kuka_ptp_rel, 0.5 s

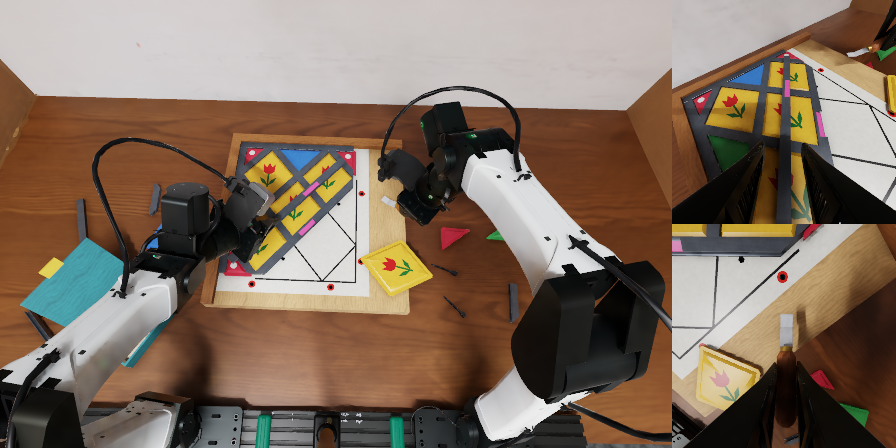R joints 13 105 87 -59 -10 -37, 381 -145 131, 17 21 -96, 76 -64 0, 18. L joints -9 80 37 3 25 22, 357 125 132, 63 -51 -58, -66 -75 -5, 36. Camera 48 -1 751, 43 -1 -90, 1 -100 2

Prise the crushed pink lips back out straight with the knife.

R: GRIP(0.0)
L: PTP_REL {A1 -0.07, A2 0.04, A3 -0.04, A4 0.06, A5 -0.06, A6 -0.06}
L: GRIP(36.4)
